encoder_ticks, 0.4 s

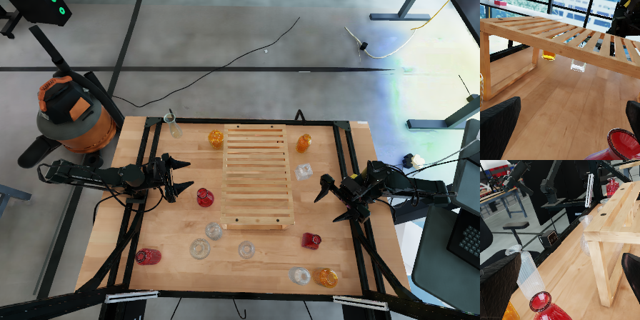R joints -4 2 9 -15 -39 12, -95 -260 196, -57 82 -9, 80 52 -28, 80. L joints -5 9 0 1 -23 -13, 38 218 157, 27 -95 -13, -94 -29 17, 80. Camera -255 21 927, 42 1 -91, 2 -100 0
2007,2067,2149,1872,1606,2186,80,1987,2151,2048,2056,1791,1896,80

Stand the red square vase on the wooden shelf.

2141,2087,2184,1802,1731,2113,80,1980,2199,2085,2023,1822,1909,80
